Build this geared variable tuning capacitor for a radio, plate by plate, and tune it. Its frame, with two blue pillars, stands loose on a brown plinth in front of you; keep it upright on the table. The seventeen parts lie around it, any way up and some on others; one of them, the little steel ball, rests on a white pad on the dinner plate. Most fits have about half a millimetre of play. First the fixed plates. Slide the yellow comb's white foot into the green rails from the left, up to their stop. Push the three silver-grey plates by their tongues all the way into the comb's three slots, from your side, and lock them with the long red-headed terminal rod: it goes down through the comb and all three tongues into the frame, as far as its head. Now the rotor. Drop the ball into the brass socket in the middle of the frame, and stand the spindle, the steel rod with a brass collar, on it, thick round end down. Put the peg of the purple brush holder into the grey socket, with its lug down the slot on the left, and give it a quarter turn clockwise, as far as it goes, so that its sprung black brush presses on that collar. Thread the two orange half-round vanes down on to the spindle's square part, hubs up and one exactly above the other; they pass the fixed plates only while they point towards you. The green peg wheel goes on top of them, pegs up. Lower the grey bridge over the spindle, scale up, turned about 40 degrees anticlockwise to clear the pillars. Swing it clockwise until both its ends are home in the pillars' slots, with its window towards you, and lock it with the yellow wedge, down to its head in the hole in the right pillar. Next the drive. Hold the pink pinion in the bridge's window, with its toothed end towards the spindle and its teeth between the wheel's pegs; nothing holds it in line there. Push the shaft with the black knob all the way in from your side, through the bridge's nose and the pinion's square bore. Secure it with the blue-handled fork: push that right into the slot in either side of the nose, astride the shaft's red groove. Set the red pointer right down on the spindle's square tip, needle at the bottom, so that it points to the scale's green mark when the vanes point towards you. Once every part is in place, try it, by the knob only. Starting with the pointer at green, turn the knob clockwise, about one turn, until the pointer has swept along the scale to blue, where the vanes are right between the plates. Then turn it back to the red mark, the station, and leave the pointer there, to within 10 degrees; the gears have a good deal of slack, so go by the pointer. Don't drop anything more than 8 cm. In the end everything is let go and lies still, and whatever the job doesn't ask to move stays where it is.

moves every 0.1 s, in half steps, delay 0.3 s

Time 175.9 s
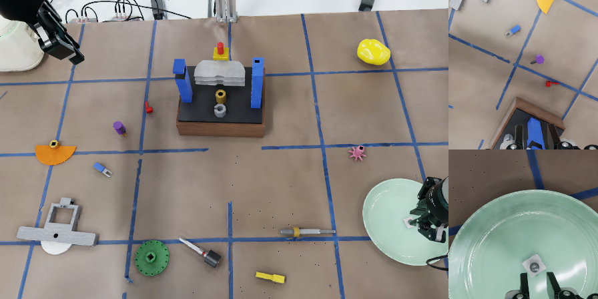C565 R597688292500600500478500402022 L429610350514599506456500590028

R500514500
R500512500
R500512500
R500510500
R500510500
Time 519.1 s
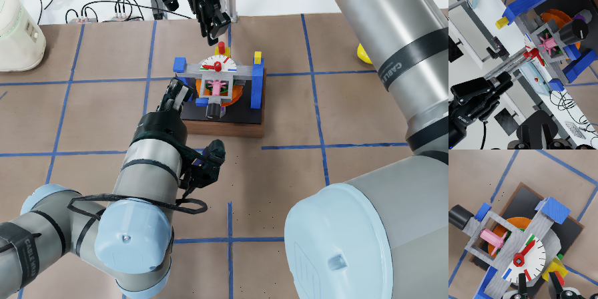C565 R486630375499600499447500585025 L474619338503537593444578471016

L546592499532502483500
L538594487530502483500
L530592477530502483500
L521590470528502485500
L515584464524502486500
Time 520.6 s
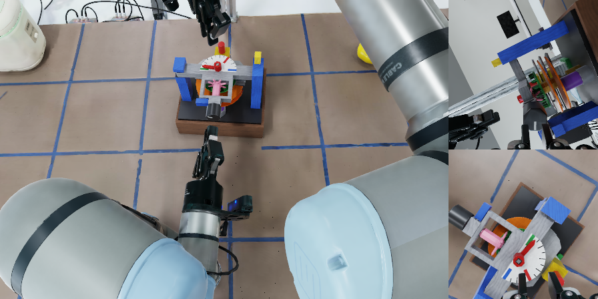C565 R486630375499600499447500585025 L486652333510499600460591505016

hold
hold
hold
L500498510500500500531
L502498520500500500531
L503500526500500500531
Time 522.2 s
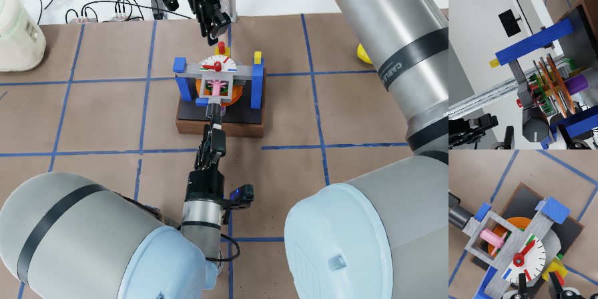C565 R486630375499600499447500585025 L487652339509498600461592505046

L500500514
L500500512
L500500512
L500500510
L500502508
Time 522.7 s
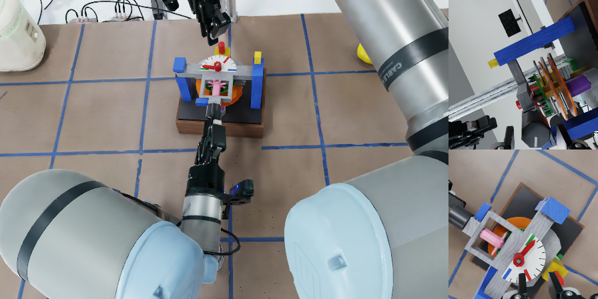C565 R486630375499600499447500585025 L487652342509498600461592505046

L500502508
L500502508
L500500508
L500500510
L500500510
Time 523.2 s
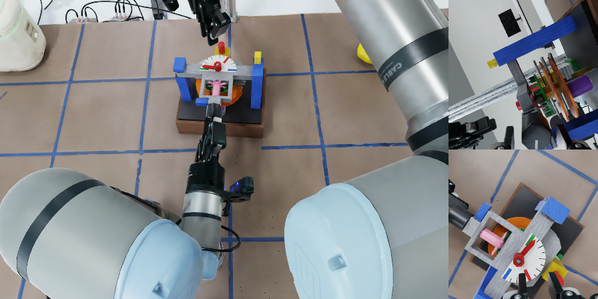C565 R486630375499600499447500585025 L487652343509498600461592505046

L500500510
L500500510
L500502508
L500502506
L500502504
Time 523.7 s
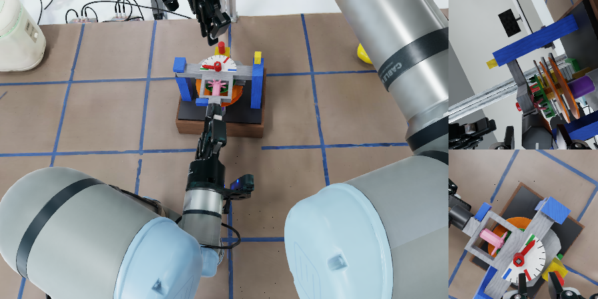C565 R486630375499600499447500585025 L487652344509498600461592505046

hold
hold
hold
L500500502500500502472
L500500500500500502472
L500500500500500500472
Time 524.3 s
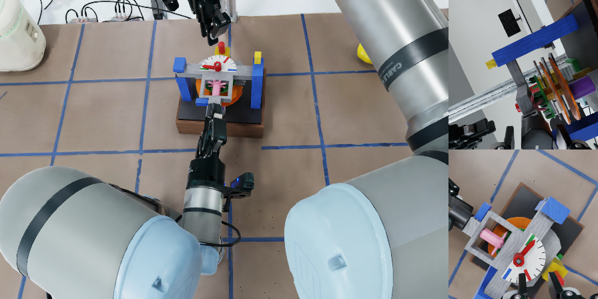C565 R486630375499600499447500585025 L487652345509498600461592505046

hold
L500500500500500500483
L500500500500500500488
L500500500500500500488
L500500500500500500488
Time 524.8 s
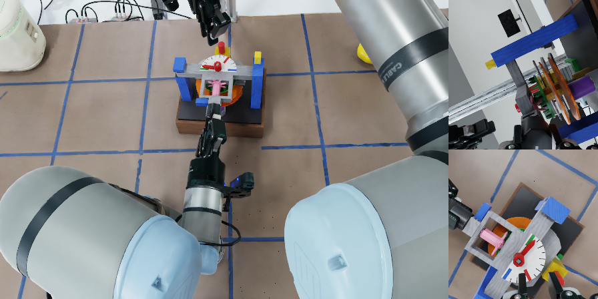C565 R486630375499600499447500585025 L487652345509498600460592505031

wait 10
L500500500498500482490
L500500500495502462490
L500500500492502426490
L500500500490502396490
L500498500490502392490
L500498500490502396490
L500498500492502426490
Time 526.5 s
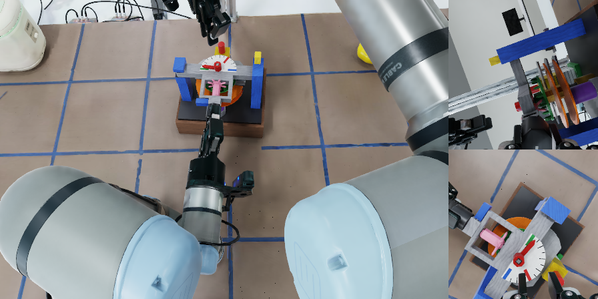C565 R486630375499600499447500585025 L487652345510498600474597504031

L500500500495500452490
L500500500497500474490
L500500500498500488490
L500500500500500494490
hold
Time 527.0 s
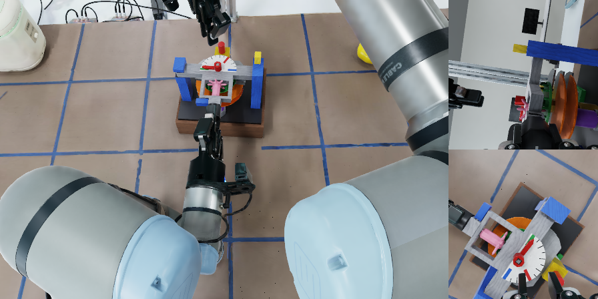C565 R486630375499600499447500585025 L487652345510498600520598500031

hold
hold
L500500500502500520490
L500500500503500538490
L500500500508498578490
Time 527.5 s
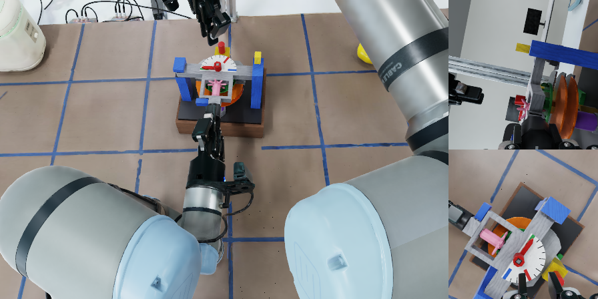C565 R486630375499600499447500585025 L487652345510498600524597499031

L500500500510498608490
L500500500513498634490
L500500500513498648490
L500500500515496656490
L500500500515496660490
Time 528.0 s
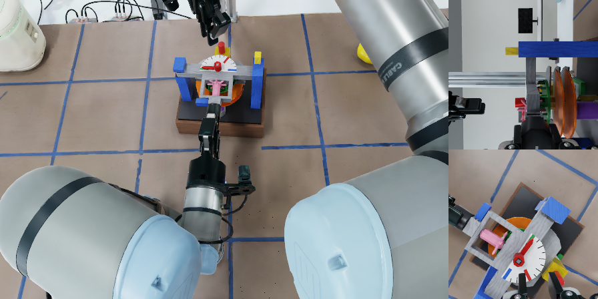C565 R486630375499600499447500585025 L487652345510498600497600502031

L500500500515496662490
L500500500515498662490
L500500500515498664490
L500500500515498664490
L500500500515498664490
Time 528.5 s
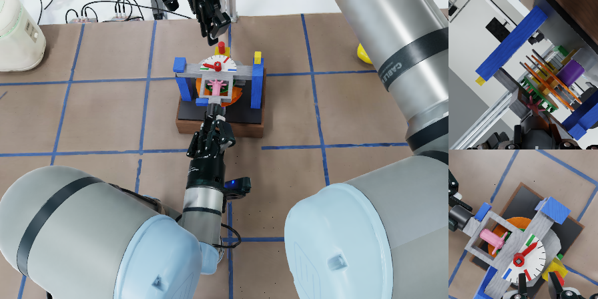C565 R486630375499600499447500585025 L487652345510498600425566508031

L500500500515498664490
L500500500513498642490
L500500500511498624490
L500500500508498586490
L500500500505498554490
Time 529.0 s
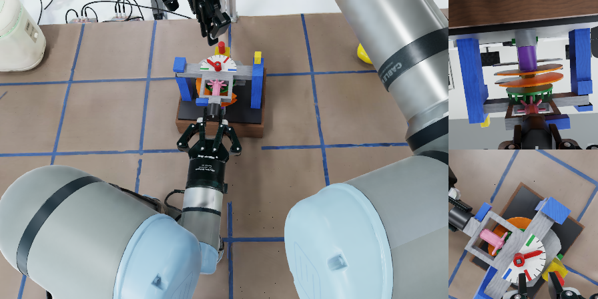C565 R486630375499600499447500585025 L487652345510498600401486509031

L500500500503500530490
L500498500500500514490
L500498500500500506490
hold
L500500498500500502516
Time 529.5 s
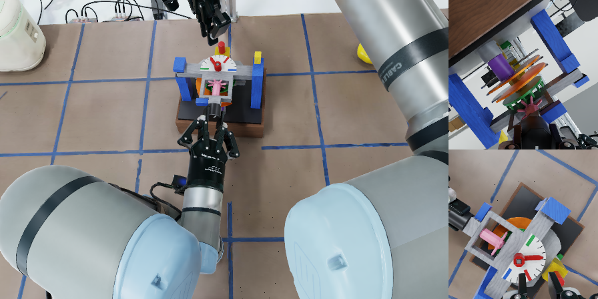C565 R486630375499600499447500585025 L487652345510498600416446507031

L500500498500500500516
L500500498500500500516
L500500500500500500516
L500500500498500480513
L500500500495500460500
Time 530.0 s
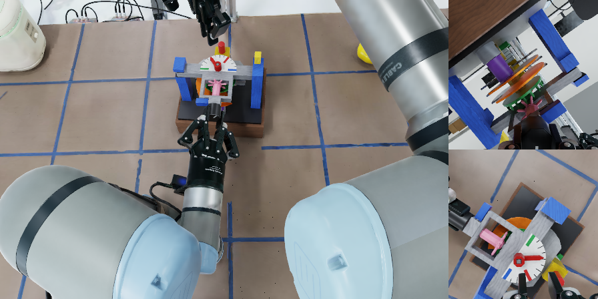C565 R486630375499600499447500585025 L487652345510498600417444507032

L500500500492502420500
L500500500490502386500
L500498498487502360500
L500498498485502344500
L500500498485502336500
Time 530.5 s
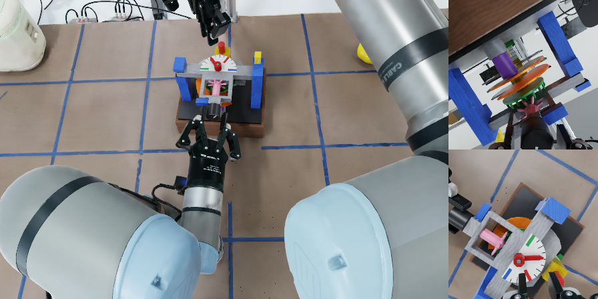C565 R486630375499600499447500585025 L487652345509499600409458508046

L500500500484504332500
L500498500484504330500
L500498500484504328500
L500500500484504328500
L500500500482502328500
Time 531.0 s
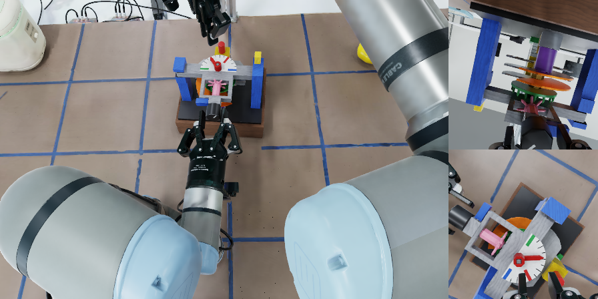C565 R486630375499600499447500585025 L487652345509498600407537509046

L500500500482502328500
L500500500482502326500
L500500500482502326500
L500498500484502324500
L500498500484504324500
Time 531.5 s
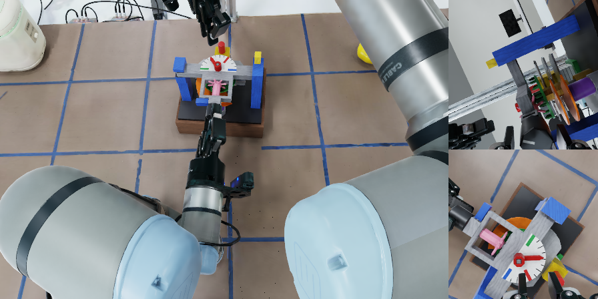C565 R486630375499600499447500585025 L487652345510498600471595504046

L500496500484504324500
L502496500484504324500
L500498500484504324500
L500498500482502322500
L500498500482502322500
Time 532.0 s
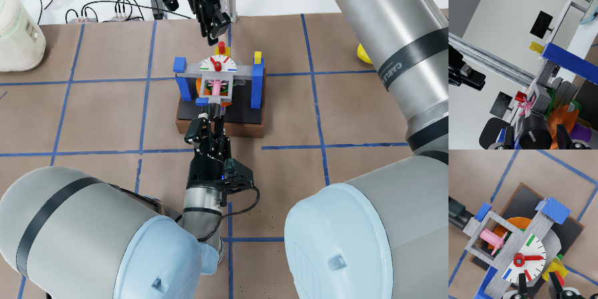C565 R486630375499600499447500585025 L487652345509499600556583496046

L500498500482502322500
L500496500482502322500
L500496500484502320500
L500496500484504320500
L500496500487502340500
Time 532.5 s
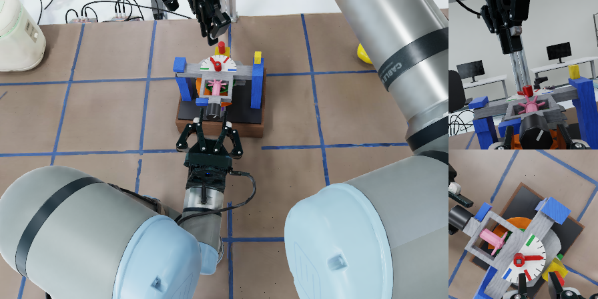C565 R486630375499600499447500585025 L487653345509499600599508491046

L500496500487502360500
L500498502492502402500
L500498502495502438500
L500498502497500466500
L500498502500500484500
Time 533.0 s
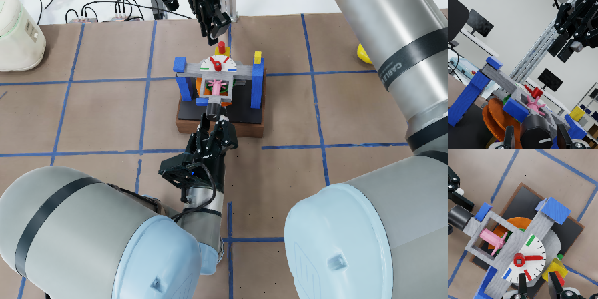C565 R486630375499600499447500585025 L487652345509499600572431492046

L500500500500500492500
hold
L500500500500500500472
L500500500500500500472
L500500500500500502472
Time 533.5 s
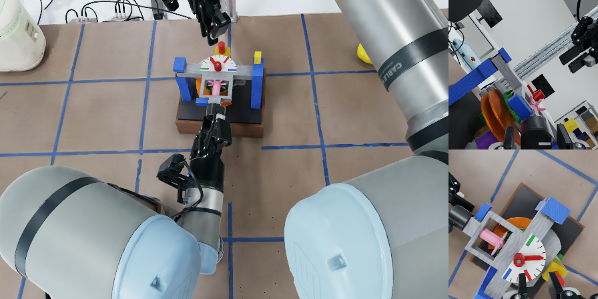C565 R486630375499600499447500585025 L487652345509498600556417493046

hold
L500500500503500524483
L500500500503500544488
L500500500508498584488
L500500500510498618488
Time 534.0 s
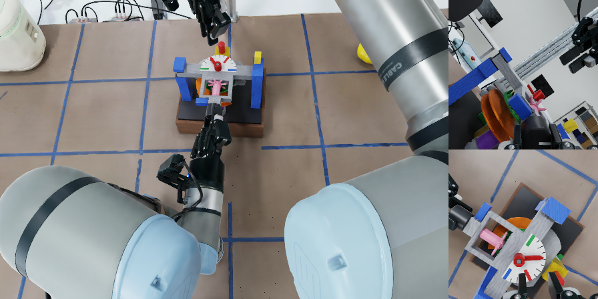C565 R486630375499600499447500585025 L487652345509498600556417493031

L500500500513498646490
L500500500515498662490
L500500500516498672490
L500500500516498676490
L500500500516498678490
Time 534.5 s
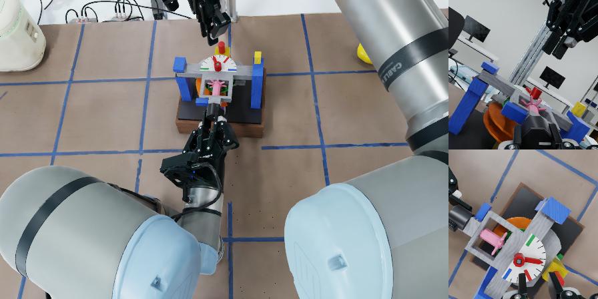C565 R486630375499600499447500585025 L487652345509498600587451491031

L500498500518496680490
L500498500518496682490
L500498500518496682490
L500500500518496684490
L500500500518498686490
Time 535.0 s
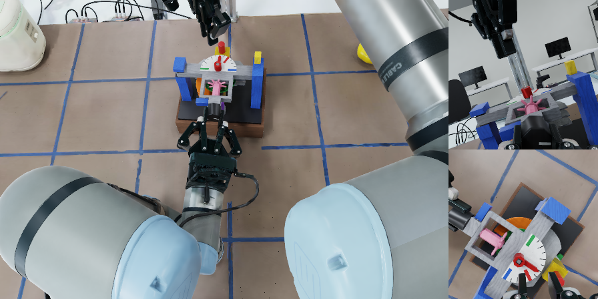C565 R486630375499600499447500585025 L487652345510498600592537492031

L500500500518498688490
L500500500518498690490
L500500500518496692490
L500500500518496694490
L500500500518496696490
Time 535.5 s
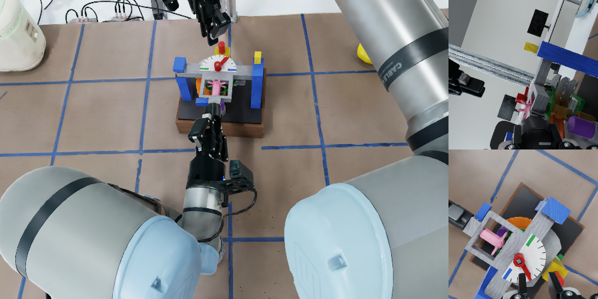C565 R486630375499600499447500585025 L487652345510498600529596499031

L500500500518496698490
L500500500518496700490
L500500500518496702490
L500500500520496704490
L500500500520496706490
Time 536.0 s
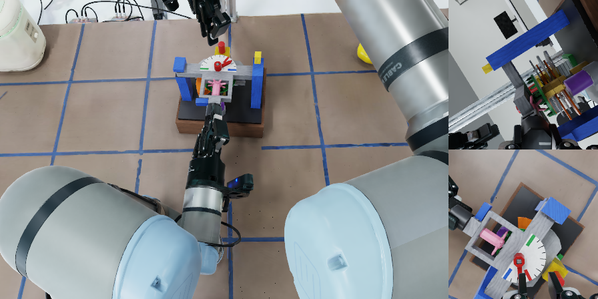C565 R486630375499600499447500585025 L487652345510498600443582507031

L500500500518498686490
L500500500516498668490
L500500500513498626490
L500500500508498586490
L500500500505500548490
